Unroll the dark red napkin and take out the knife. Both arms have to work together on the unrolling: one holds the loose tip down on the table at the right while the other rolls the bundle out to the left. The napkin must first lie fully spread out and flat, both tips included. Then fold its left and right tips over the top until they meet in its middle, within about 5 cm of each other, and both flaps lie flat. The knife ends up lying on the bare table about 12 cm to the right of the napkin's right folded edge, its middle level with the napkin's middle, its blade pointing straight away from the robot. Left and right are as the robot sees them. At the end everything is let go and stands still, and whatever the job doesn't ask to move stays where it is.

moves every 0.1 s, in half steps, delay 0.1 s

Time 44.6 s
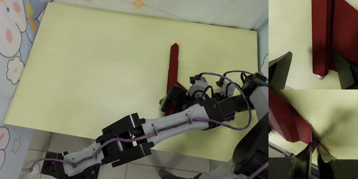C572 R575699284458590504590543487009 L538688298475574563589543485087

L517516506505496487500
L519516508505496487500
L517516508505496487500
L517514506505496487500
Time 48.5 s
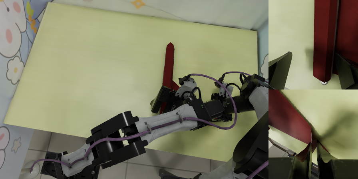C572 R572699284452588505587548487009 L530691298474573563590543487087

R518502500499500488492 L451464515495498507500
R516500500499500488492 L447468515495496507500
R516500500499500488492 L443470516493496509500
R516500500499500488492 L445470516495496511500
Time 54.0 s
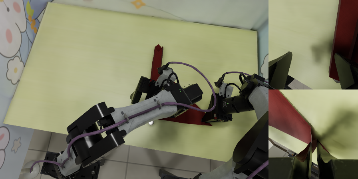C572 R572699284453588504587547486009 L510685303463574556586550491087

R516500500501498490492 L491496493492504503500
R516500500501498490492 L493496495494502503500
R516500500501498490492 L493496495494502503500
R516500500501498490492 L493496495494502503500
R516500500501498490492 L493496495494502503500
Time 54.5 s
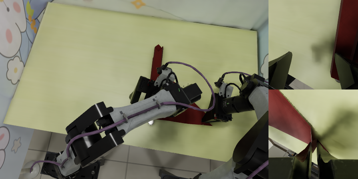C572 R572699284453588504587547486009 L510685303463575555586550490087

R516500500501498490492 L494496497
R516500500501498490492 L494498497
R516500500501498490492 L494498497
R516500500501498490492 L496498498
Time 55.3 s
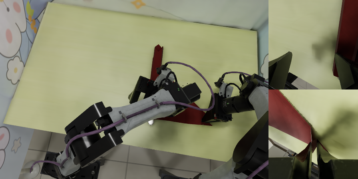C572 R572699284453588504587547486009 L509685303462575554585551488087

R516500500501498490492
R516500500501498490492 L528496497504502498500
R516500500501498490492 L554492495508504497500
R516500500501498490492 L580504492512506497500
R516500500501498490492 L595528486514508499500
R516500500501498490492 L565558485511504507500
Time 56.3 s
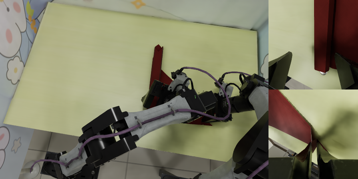C572 R572699284453588504587547486009 L521686300467575558586549485087

R516500500501498490492 L479544510504496504500
R516500500501498490492 L473536513502496504500
R516500500501498490492 L472522517504494500500
R516500500501498490492 L482504516504496498500
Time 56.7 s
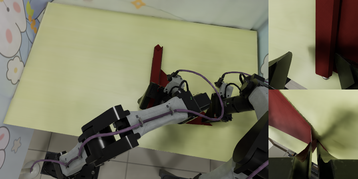C572 R572699284453588504587547486009 L517691300464575556585552486087

R516500500501498490492 L485488512
R516500500501498490492 L483478512
R516500500501498490492 L479476512
R516500500501498490492 L471474511500498504500
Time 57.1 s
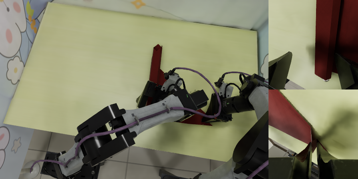C572 R572699284453588504587547486009 L516690301466576556586549487087

R516500500501498490492 L465476510499498506500
R516500500501498490492 L457482508497498506500
R516500500501498490492 L454490505497498508500
R516500500501498490492 L456496502495498509500
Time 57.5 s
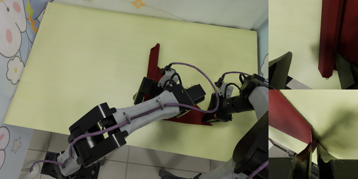C572 R572699284453588504587547486009 L512686303465576555587548489087

R516500500501498490492 L470502501497500506500
R516500500501498490492 L476506498497500506500
R516500500501498490492 L476508498497500506500
R516500500501498490492 L476510500494500505500
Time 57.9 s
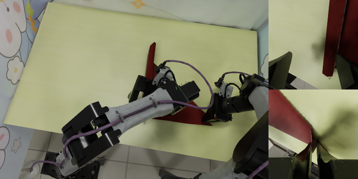C572 R572699284453588504587547486009 L508684303463576554586549489087

R516500500501498490492 L476510500494500505500
R516500500501498490492 L478512500494500503500
R516500500501498490492 L484512500
R516500500501498490492 L492510499
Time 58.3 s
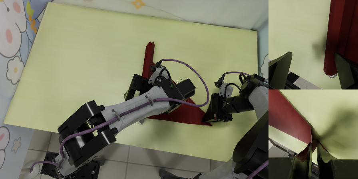C572 R572699284453588504587547486009 L504684304461576552585551489087

R516500500501498490492 L500510498
R516500500501498490492 L506510499
R516500500501498490492 L506510499
R516500500501498490492 L506510499
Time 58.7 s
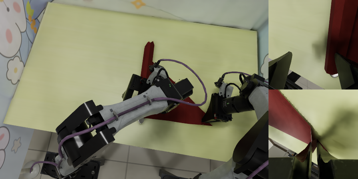C572 R572699284453588504587547486009 L503684303461577551585551488087

R516500500501498490492 L506510501
R516500500501498490492 L506508501
R516500500501498490492 L506506501
R516500500501498490492 L504506500
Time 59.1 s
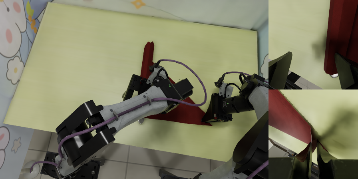C572 R572699284453588504587547486009 L503685303461577551585551488087

R516500500501498490492 L502504500
R516500500501498490492
R516500500501498490492
R516500500501498490492
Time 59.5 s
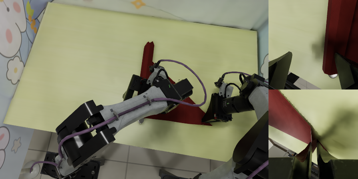C572 R572699284453588504587547486009 L503685303462577551586550488087

R516500500501498490492
R516500500501498490492 L530504495504502502500
R516500500501498490492 L559508492508504501500
R516500500501498490492 L562510494510504501500
R516500500501498490492 L546524495508502503500
R516500500501498490492 L514536499507498507500
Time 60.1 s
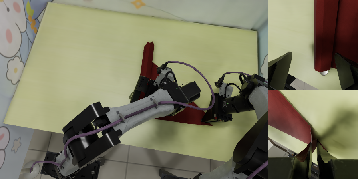C572 R572699284453588504587547486009 L511686302466577554587548486087

R516500500501498490492 L499538508505496506500
R516500500501498490492 L495540511505496506500
R516500500501498490492 L473536511503494506500
R516500500501498490492 L457530512499492508500
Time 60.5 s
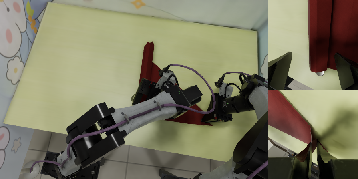C572 R572699284453588504587547486009 L511689302466577554586548485087

R516500500501498490492 L443522514497492506500
R516500500501498490492 L440508520496492502500
R516500500501498490492 L457492516
R516500500501498490492 L469484511
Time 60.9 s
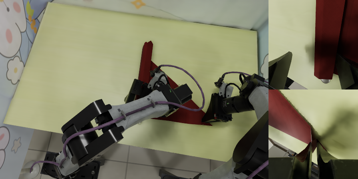C572 R572699284453588504587547486009 L504692302462578551586550488087

R516500500501498490492 L481476508
R516500500501498490492 L481470508
R516500500501498490492 L473466507500498504500
R516500500501498490492 L467466507
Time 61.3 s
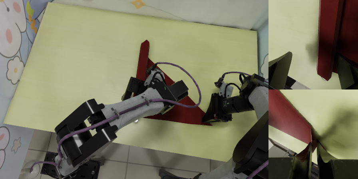C572 R572699284453588504587547486009 L502690303463578550587548487087

R516500500501498490492 L452470507497498506500
R516500500501498490492 L444476506497498508500
R516500500501498490492 L442482504495498511500
R516500500501498490492 L454490503495500511500
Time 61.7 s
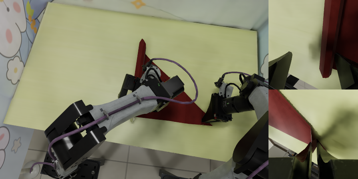C572 R572699284453588504587547486009 L498686305464579550588547489087

R516500500501498490492 L462496502495500511500
R516500500501498490492 L466498501497500508500
R516500500501498490492 L466500501497500508500
R516500500501498490492 L464500502497500508500
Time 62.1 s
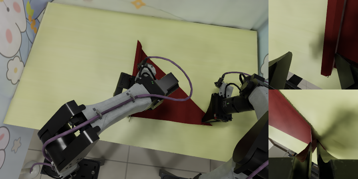C572 R572699284453588504587547486009 L494686305463579549587548489087

R516500500501498490492 L466500501497500508500
R516500500501498490492 L470498503
R516500500501498490492 L483494506
R516500500501498490492 L491490507
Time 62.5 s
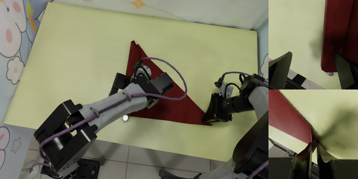C572 R572699284453588504587547485009 L489687304460579547585551487087

R516500500501498490492 L497492508
R516500500501498490492 L497492508
R516500500501498490492 L497494508
R516500500501498490492 L497494506
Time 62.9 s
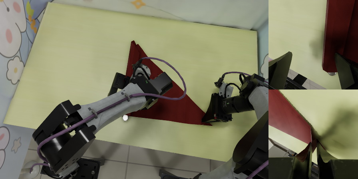C572 R572699284453588504587547485009 L489686305460579547585551487087

R516500500501498490492 L497494506
R516500500501498490492 L498494504
R516500500501498490492 L498496504
R516500500501498490492 L498498504
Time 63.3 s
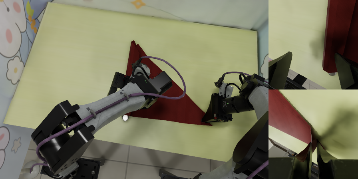C572 R572699284453588504587547485009 L489686305461579547586550487087

R516500500501498490492 L498498502
R516500500501498490492
R516500500501498490492
R516500500501498490492 L528504497
R516500500501498490492 L558510494504502500500
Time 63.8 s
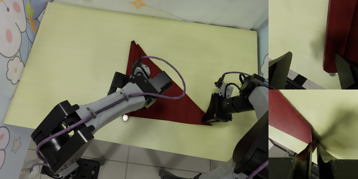C572 R572699284453588504587547485009 L489686305460579547585550488087

R516500500501498490492 L560510494
R516500500501498490492 L547528491
R516500500501498490492 L521542488496498504500
R516500500501498490492 L505546491496496504500
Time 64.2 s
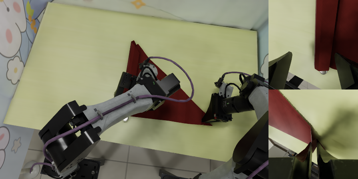C572 R572699284453588504587547485009 L495686306463578551586549487087

R516500500501498490492 L501548494496496504500
R516500500501496490492 L483544496496496504500
R516500500501498490492 L466540497494496505500
R516500500501498490492 L454534499494496505500
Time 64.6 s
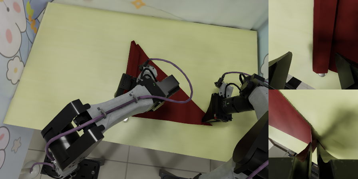C572 R572699284453588504587547485009 L494689305462578550586549488087

R516500500501496490492 L450520505494496503500
R516500500501496490492 L467498507
R516500500501498490492 L480484504
R516500500501498490492 L484480500
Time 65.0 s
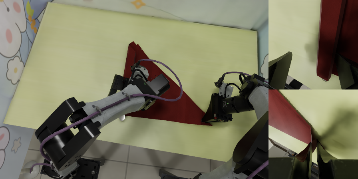C572 R572699284453588504587547485009 L488691306461579548586550489087

R516500500501496490492 L480478498
R516500500501496490492 L474478497494500505500
R516500500501496490492 L467478495492500505500
R516500500501496490492 L457482494493500507500
